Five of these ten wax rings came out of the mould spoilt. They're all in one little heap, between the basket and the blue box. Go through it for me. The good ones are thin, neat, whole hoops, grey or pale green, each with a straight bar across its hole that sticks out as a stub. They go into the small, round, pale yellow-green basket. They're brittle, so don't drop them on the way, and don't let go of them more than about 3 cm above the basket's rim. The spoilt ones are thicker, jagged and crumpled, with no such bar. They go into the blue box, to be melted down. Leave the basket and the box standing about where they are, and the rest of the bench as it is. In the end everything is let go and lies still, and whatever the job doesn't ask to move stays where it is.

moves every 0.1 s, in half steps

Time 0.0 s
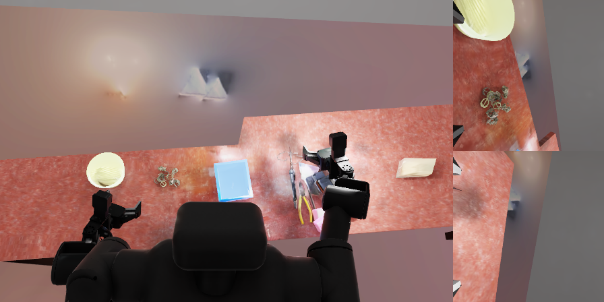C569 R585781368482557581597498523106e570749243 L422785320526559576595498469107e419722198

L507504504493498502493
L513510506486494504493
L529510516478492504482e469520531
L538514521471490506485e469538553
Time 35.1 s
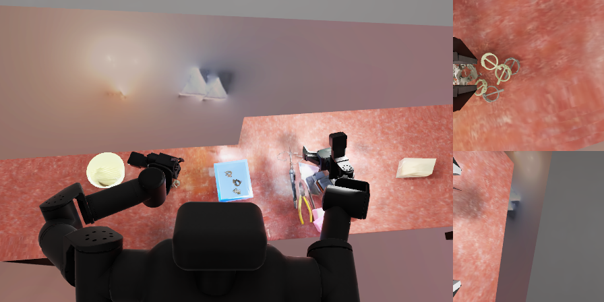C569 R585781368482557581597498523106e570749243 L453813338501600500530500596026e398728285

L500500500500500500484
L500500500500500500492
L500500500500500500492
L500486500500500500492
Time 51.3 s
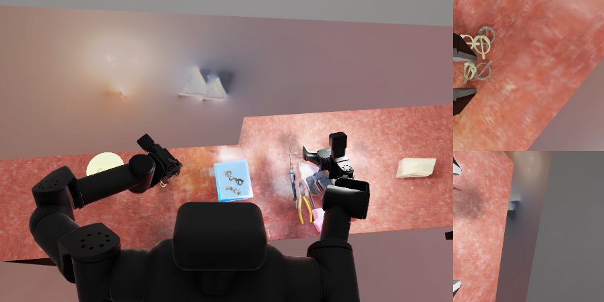C569 R585781368482557581597498523106e570749243 L452815343501600500574500568033e395719293

L500508497
L501508499
L500508500
L500500500
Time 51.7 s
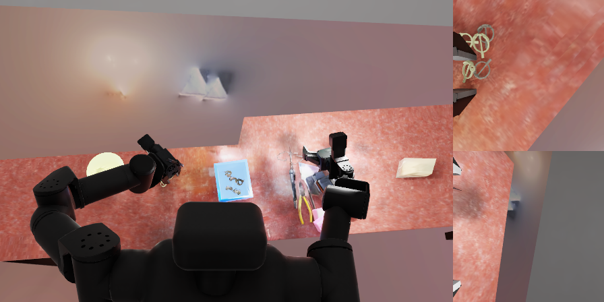C569 R585781368482557581597498523106e570749243 L452815343501600500574500568036e395720293

L500500500
L500498500
L499496499
hold
hold
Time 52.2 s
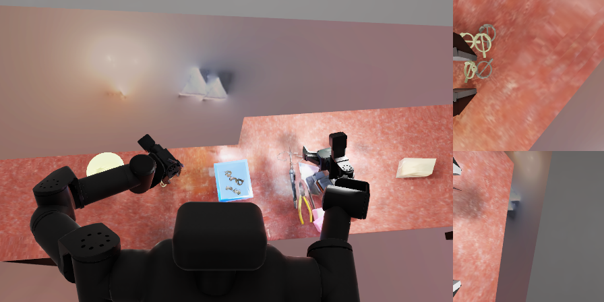C569 R585781368482557581597498523106e570749243 L453815343501600500574499567035e395720293

hold
hold
L499498501
L500498500500500500492
L500498500500500500492
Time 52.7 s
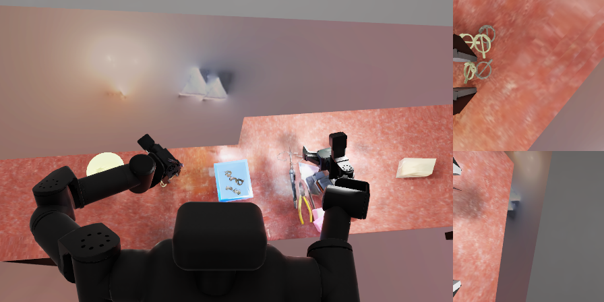C569 R585781368482557581597498523106e570749243 L453815343501600500574500568030e395719293

L500500500500500500484
L500500500500500500484
L500500500500500500484
L500500500500500500492
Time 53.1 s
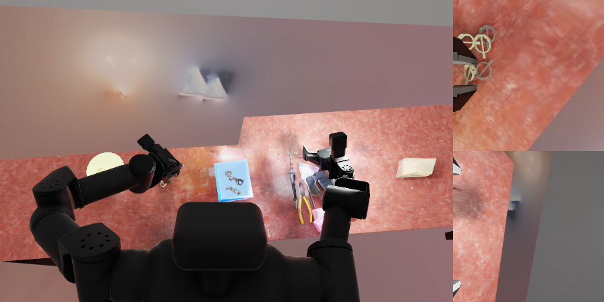C569 R585781368482557581597498523106e570749243 L453815343501600500574500568026e395719293

L500500500500500500492
L500486500500500500492
L500472500
L500448500
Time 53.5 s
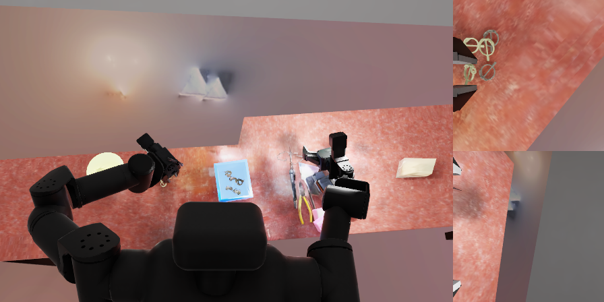C569 R585781368482557581597498523106e570749243 L452811342500600499574500568026e393718293

L501432499503500500490
L503440484512500508490
L505454467521500516490
L510478453515500513490
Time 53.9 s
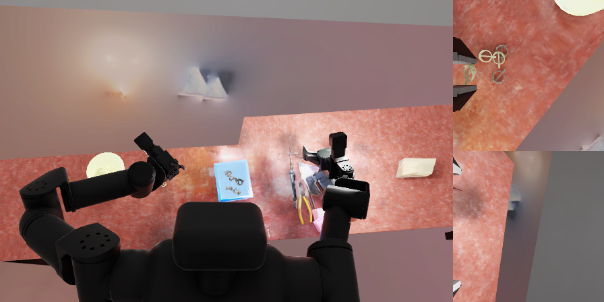C569 R585781368482557581597498523106e570749243 L452800339492599510573499568026e390716291

L508494456509500511490
L503500476505502507490
L509502487
L504500498
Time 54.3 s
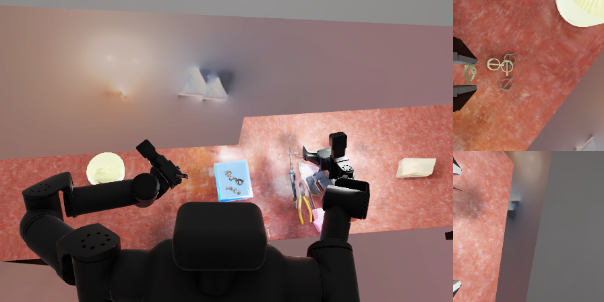C569 R585781368482557581597498523106e570749243 L452799335488599513573500568026e390717290

L504500498
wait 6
L483496504500506500490
L466492507501512501490
L433484520503522503490
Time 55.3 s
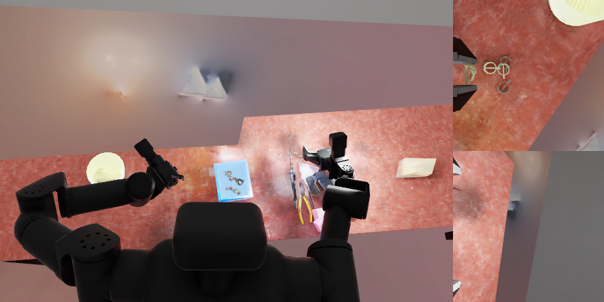C569 R585781368482557581597498523106e570749243 L449798335490599513579500562026e386713288

L415478525501532501490
L390472532504536504490
L381470536504540504490
L382476529503542506490
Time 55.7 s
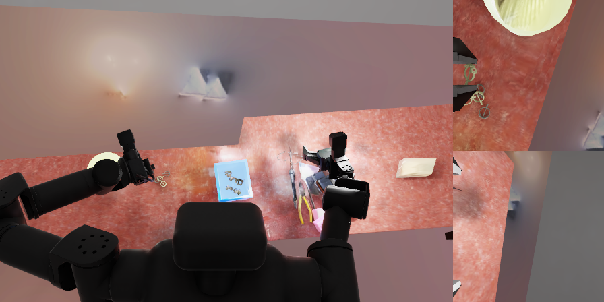C569 R585781368482557581597498523106e570749243 L432795339493598516592500539026e377700282

L387480524506546505490
L399488514504546504490
L406492509503544506485
L425494505502538504488
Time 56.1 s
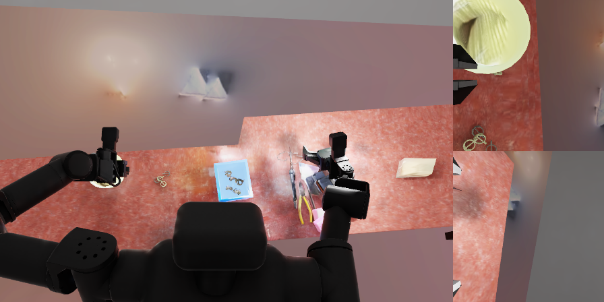C569 R585781368482557581597498523106e570749243 L410793341498598521600502500011e372691275

L434494505502530504490
L500500500500500500493
L500500500500500500500
L500502497500512497500
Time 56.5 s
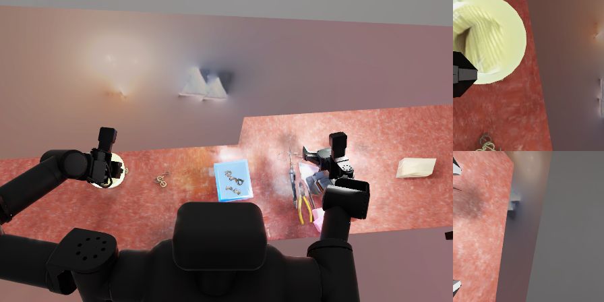C569 R585781368482557581597498523106e570749243 L408793341500598521600502491000e371690275

L483498501
L497498503
L497498503
L497498503
L511498494497496500508
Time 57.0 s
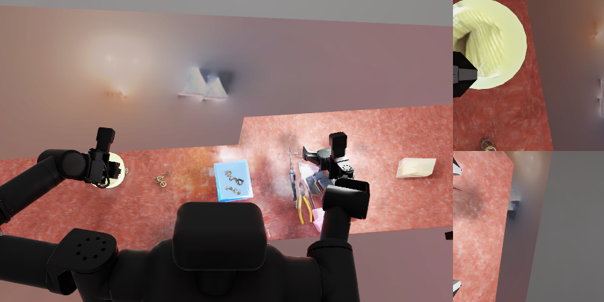C569 R585781368482557581597498523106e570749243 L406793340499598521599503490000e371690274

L528498484494492500508
L555498472491490498516
L573500458487488496513
L573500455486488495518
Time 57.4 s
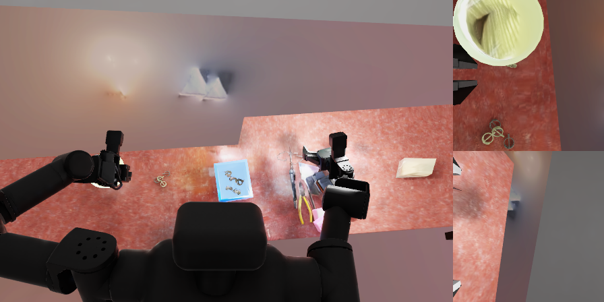C569 R585781368482557581597498523106e570749243 L417792334499599513600501499017e372691276

L569500460487488496512
L552502469491490498512
L543502474493494496507
L519502485
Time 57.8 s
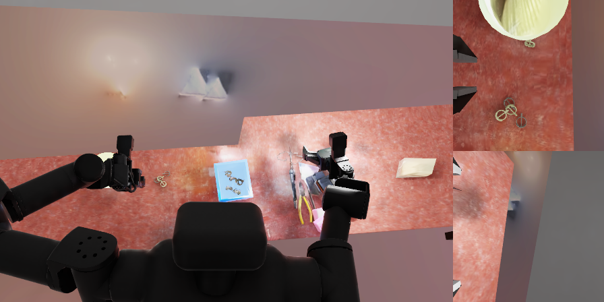C569 R585781368482557581597498523106e570749243 L426792329500600507600500506031e373693278

L507502495
hold
hold
L500502503499508501500
L499504504496518504500
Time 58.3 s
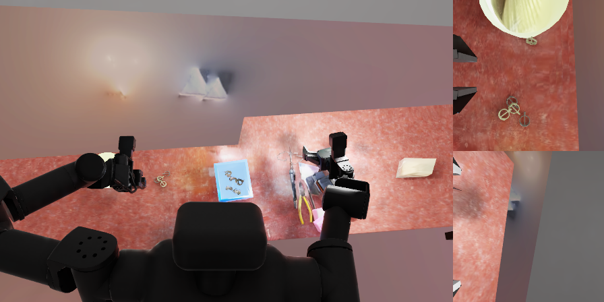C569 R585781368482557581597498523106e570749243 L426793328499600506600501501031e374694279

L497504516495530506500
L495506523495540506500
L494506527493546507500
L493506529492550509500
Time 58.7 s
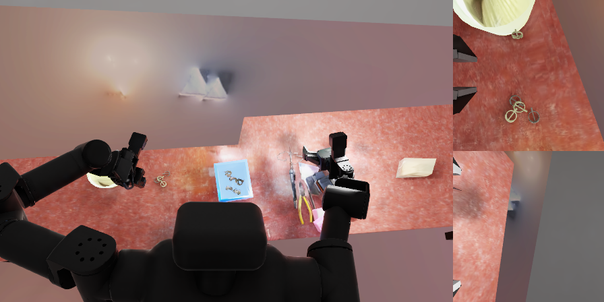C569 R585781368482557581597498523106e570749243 L425794331496600502597504475031e377696286

L493506531491550510500
L494506530491550510500
L496508529492552509500
L494508527490552508500
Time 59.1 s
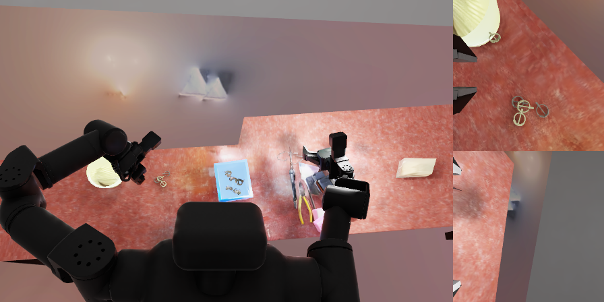C569 R585781368482557581597498523106e570749243 L423796336489599498579508440031e385698297

L494506527489550509500
L494504527491550510500
L497506524492552509500
L495506520492552509500
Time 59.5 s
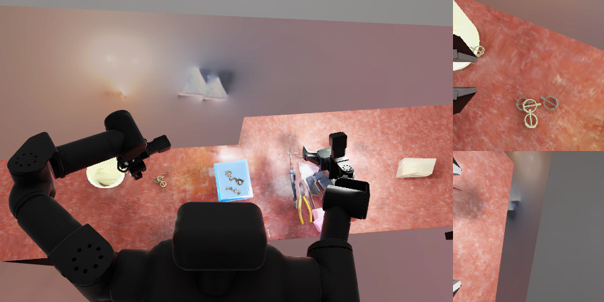C569 R585781368482557581597498523106e570749243 L422799342480598496547506412031e391696305

L494508519492548509500
L491508519492544509500
L488510516493540510500
L487510515495536509500
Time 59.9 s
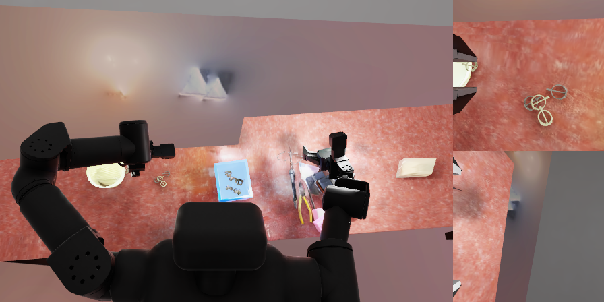C569 R585781368482557581597498523106e570749243 L421800346474597498520503402031e395690311

L484522512493532507500
L477532514495530506500
L475536507496518504500
L475534501
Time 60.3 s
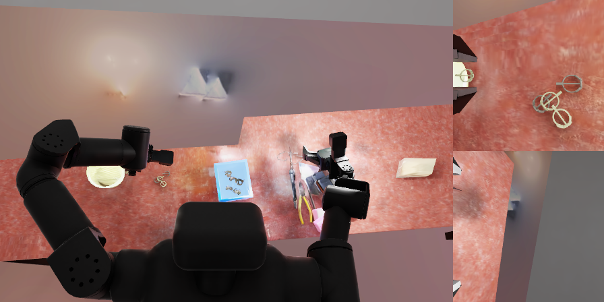C569 R585781368482557581597498523106e570749243 L417807348471596500500500400031e398689314

L487520499
L496508499
hold
hold
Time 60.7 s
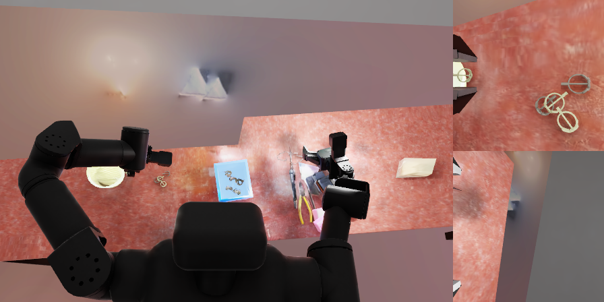C569 R585781368482557581597498523106e570749243 L415809348470595499500500400031e399690314

hold
L499504499
L494508500
L493508499
L493508499
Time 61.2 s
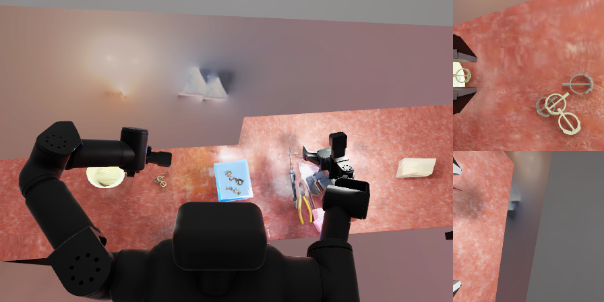C569 R585781368482557581597498523106e570749243 L415810348470595500500500400031e399691313

L493510499
L490508499
L491508498
L492508500
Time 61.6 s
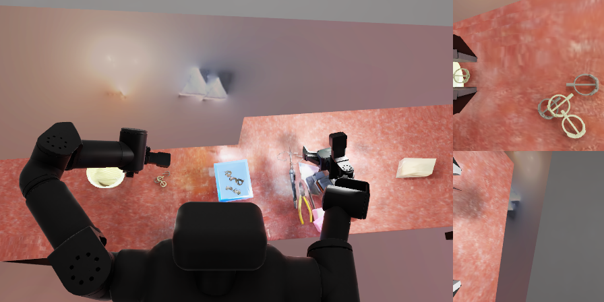C569 R585781368482557581597498523106e570749243 L413811348470595500500500400031e399691313

L490508499
L491508498
L491510498
L490508499
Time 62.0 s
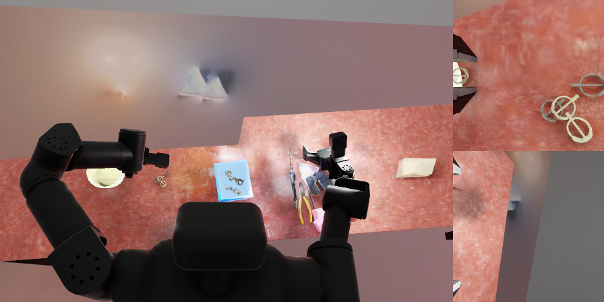C569 R585781368482557581597498523106e570749243 L412813348470595500500500400031e399692313

L493508499
L497508500
L499508499
L501508499
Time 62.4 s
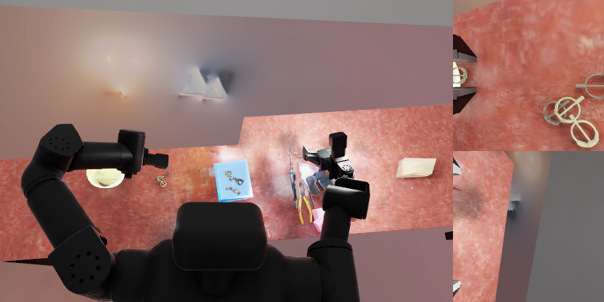C569 R585781368482557581597498523106e570749243 L411814348470595500500500400032e399693313

L501508499
L500500500
hold
L500498500
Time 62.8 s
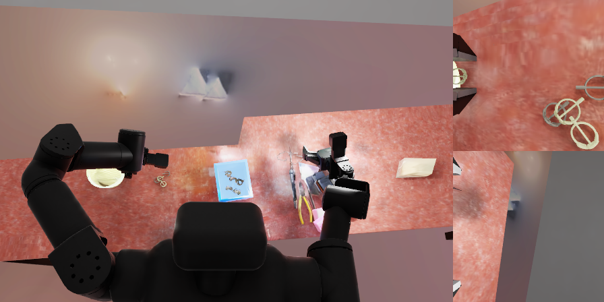C569 R585781368482557581597498523106e570749243 L411814348470595500500500400033e399693313

L500496500
hold
hold
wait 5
L500500497500498500495
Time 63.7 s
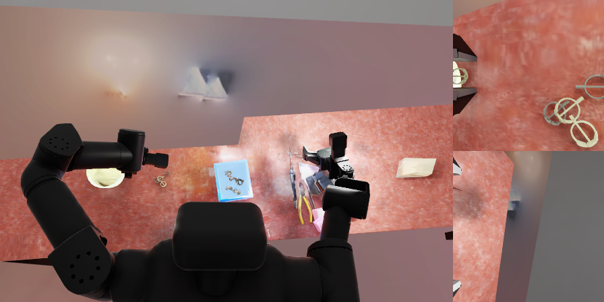C569 R585781368482557581597498523106e570749243 L411814348470595500500500400032e399693313

L500498497500498500495
L501500499500500500486
L500500500500500500486
L500500500500500500486
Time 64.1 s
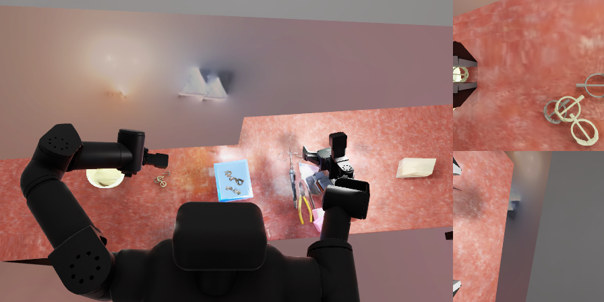C569 R585781368482557581597498523106e570749243 L411814348470595499501499400019e399693313

L500500500500500500488
L500500500500500500493
L500500500500500500493
L508490500500500500493
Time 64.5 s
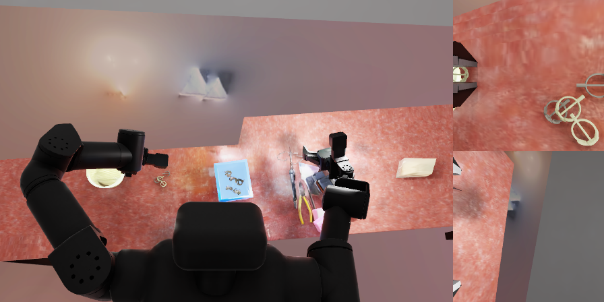C569 R585781368482557581597498523106e570749243 L411814348470595499501499400019e399693313

L517480499
L527460500501498499490
L536444502503496497490
L530442503506482487490
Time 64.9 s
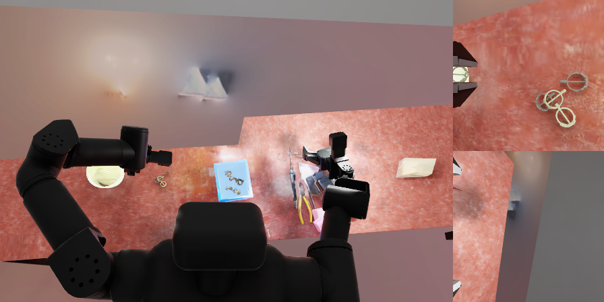C569 R585781368482557581597498523106e570749243 L417805347472596499505500400019e397688313

L523448502509468478490
L509460502509466478490
L507470504507472480490e458506460
L503482500505480486490e469510466
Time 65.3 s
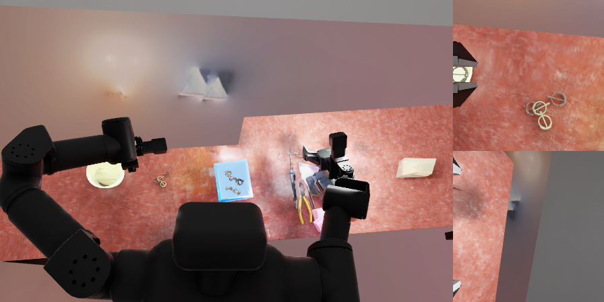C569 R585781368482557581597498523106e570749243 L419798348486599500526503404019e389686306

L504490496502484491490
L504494498501492496490
hold
hold
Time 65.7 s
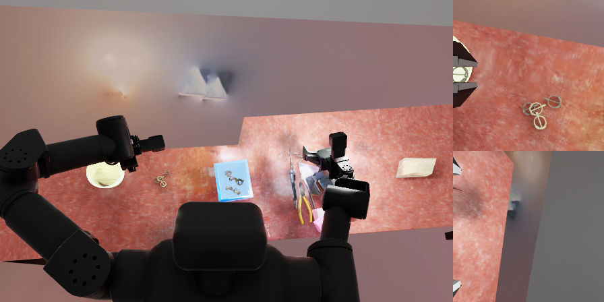C569 R585781368482557581597498523106e570749243 L419797347489599500531504405019e386687303

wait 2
L496498499501490499490
L493494499504482496490
L485488502508468494490
L482484502510458492490
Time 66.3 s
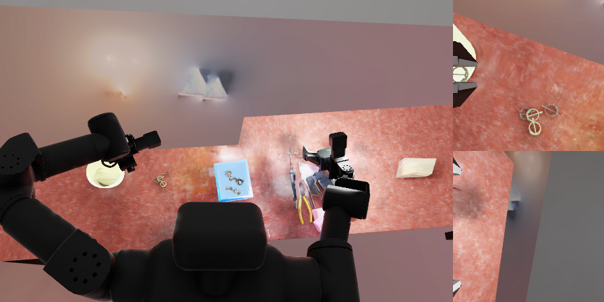C569 R585781368482557581597498523106e570749243 L418795347493600502547506412019e384688300

L475482504511454491490
L469484504514452491490
L459486503514450491490
L456490504512448489490
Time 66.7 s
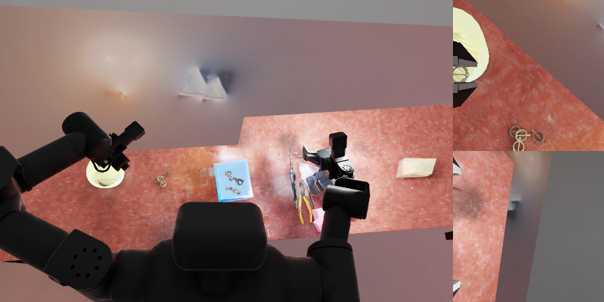C569 R585781368482557581597498523106e570749243 L411792348498599510576508435019e378689291

L456494504511454491490
L458498502510462492490
L456500501508466494490
L452504502508464494490
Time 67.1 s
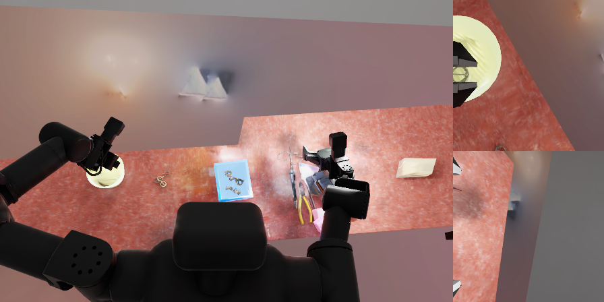C569 R585781368482557581597498523106e570749243 L404791349500599516590507457019e374688284

L455518502508464494490e488510468
L453532501508466494490
L469560496504478496490
L480582493501488499490
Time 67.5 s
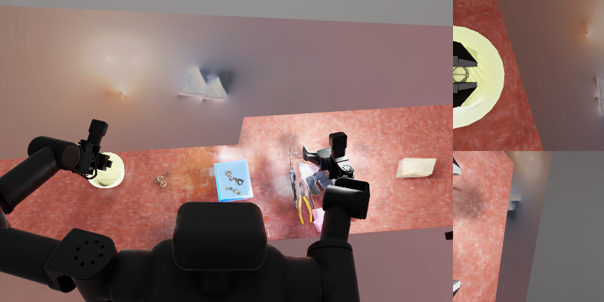C569 R585781368482557581597498523106e570749243 L395799350500597523598505479019e373691280

L498576493
L500558492
L500530497499500501514
L501512496499500501513
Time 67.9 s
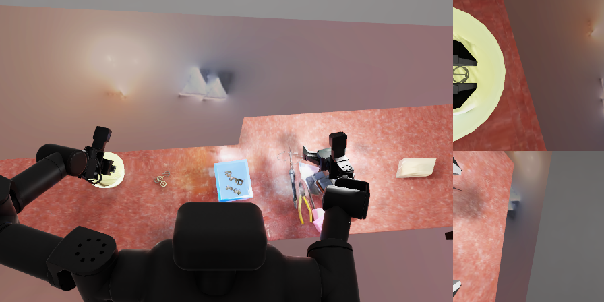C569 R585781368482557581597498523106e570749243 L395808349499597523598505480025e375695282

L500502500500500500510
hold
hold
hold
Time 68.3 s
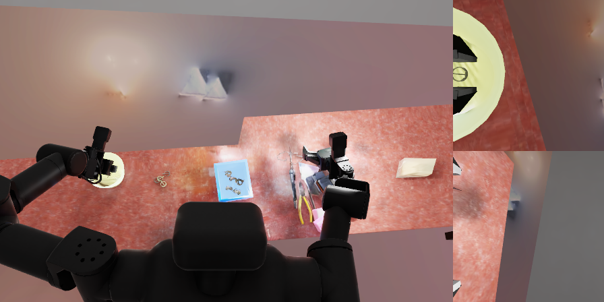C569 R585781368482557581597498523106e570749243 L395808349500597523598505480031e375695282

hold
L501482499
L501460499
L504430504500504500500
L513414506500506500500
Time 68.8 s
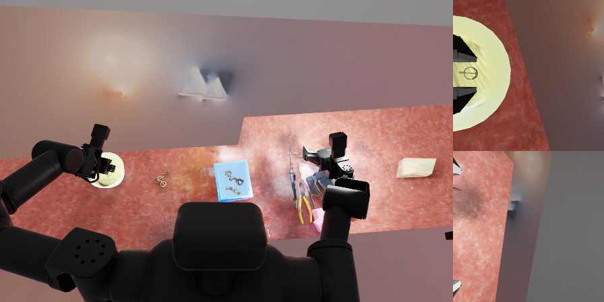C569 R585781368482557581597498523106e570749243 L396800348500598521597505478031e374692281

L544432508497520503500
L572458503494534503500
L606482502490546502500
L620492501489552503500
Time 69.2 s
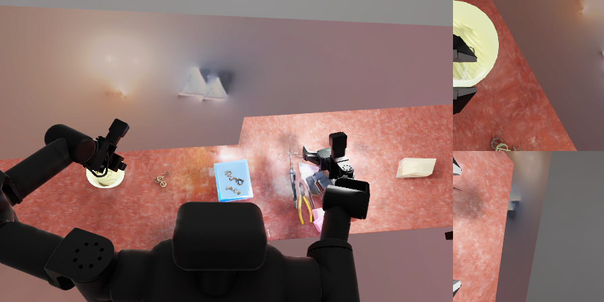C569 R585781368482557581597498523106e570749243 L408793348501599516591506458031e375691284

L627506499487556505500
L623516498487556505500e560544573
L620532495487554505500e572550573
L620544493486552504500
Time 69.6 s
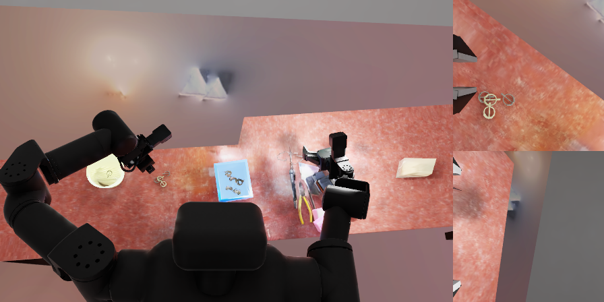C569 R585781368482557581597498523106e570749243 L437798347502600504562502422031e389699301

L589556491487542505500
L562562497493530505500
L527556497497514503500
L510546495
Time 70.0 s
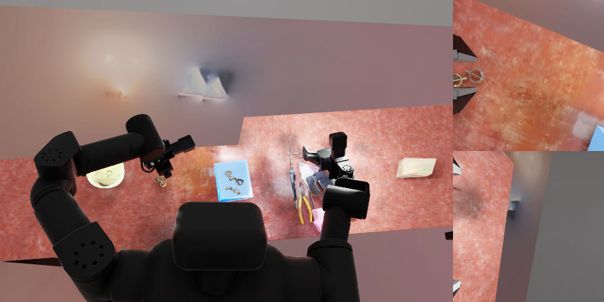C569 R585781368482557581597498523106e570749243 L448808347500600500547500412031e400704309

L497526497
L501508496
hold
hold
L501504501
